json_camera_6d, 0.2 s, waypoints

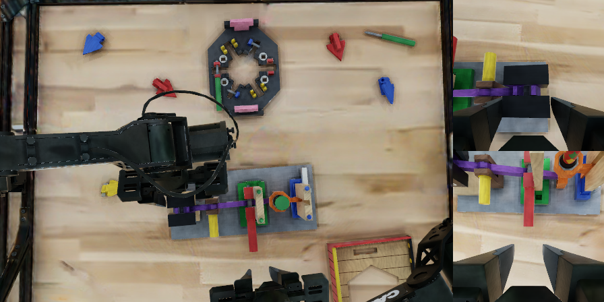R 60 212 737, -11 -26 96, 99 -11 8, 33. L -86 94 785, 8 56 83, -100 8 4, 57. Camera 870, -3 -5 -100
{"right": {"position": [0.060, 0.212, 0.737], "rotation": [-0.079, -0.960, -0.269, 0.991, -0.105, 0.084], "gripper": 0.033}, "left": {"position": [-0.086, 0.094, 0.785], "rotation": [0.047, 0.826, -0.561, -0.996, 0.081, 0.036], "gripper": 0.057}}

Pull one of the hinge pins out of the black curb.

{"right": {"position": [0.062, 0.213, 0.735], "rotation": [-0.080, -0.961, -0.265, 0.990, -0.107, 0.091], "gripper": 0.033}, "left": {"position": [-0.087, 0.072, 0.746], "rotation": [0.043, 0.827, -0.561, -0.996, 0.082, 0.046], "gripper": 0.054}}
